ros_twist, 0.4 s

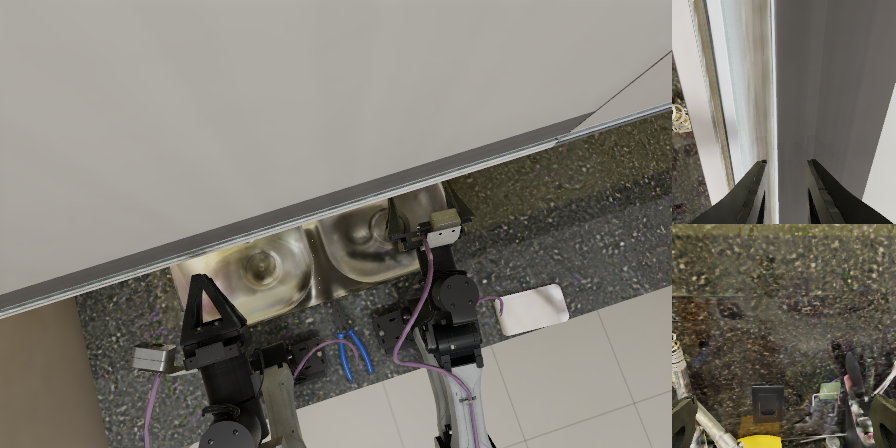R 214 -179 381, 99 -8 7, -8 -100 0, 89. L 149 156 588, 100 -1 9, -9 0 100, 20. Camera 62 14 1226, 17 -5 -98, -31 -95 0

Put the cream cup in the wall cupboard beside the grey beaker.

right_twist: {linear: {x: 0.000, y: 0.000, z: 0.000}, angular: {x: 0.00, y: 0.00, z: 0.00}}
right_gripper: {position: 0.090}
left_twist: {linear: {x: 0.001, y: 0.003, z: 0.000}, angular: {x: 0.00, y: 0.00, z: 0.00}}
left_gripper: {position: 0.020}
